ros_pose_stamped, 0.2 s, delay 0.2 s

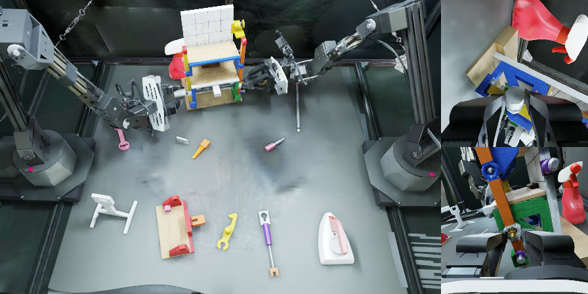R 264 -49 83, -22 98 0, 94 21 -27, 17. L 219 136 84, 76 -54 -35, 48 12 87, 19. Camera -428 0 810, 54 2 -84, 2 -100 -1
right_pose: {position: {x: 0.2641, y: -0.0494, z: 0.0834}, orientation: {x: -0.513, y: -0.485, z: -0.361, w: 0.609}}
right_gripper: {position: 0.0169}
left_pose: {position: {x: 0.2190, y: 0.1359, z: 0.0838}, orientation: {x: 0.645, y: 0.510, z: 0.158, w: 0.547}}
left_gripper: {position: 0.0194}

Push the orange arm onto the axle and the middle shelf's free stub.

right_pose: {position: {x: 0.2614, y: -0.0442, z: 0.0833}, orientation: {x: -0.511, y: -0.487, z: -0.360, w: 0.611}}
right_gripper: {position: 0.0159}
left_pose: {position: {x: 0.2190, y: 0.1356, z: 0.0839}, orientation: {x: 0.645, y: 0.510, z: 0.157, w: 0.548}}
left_gripper: {position: 0.0000}
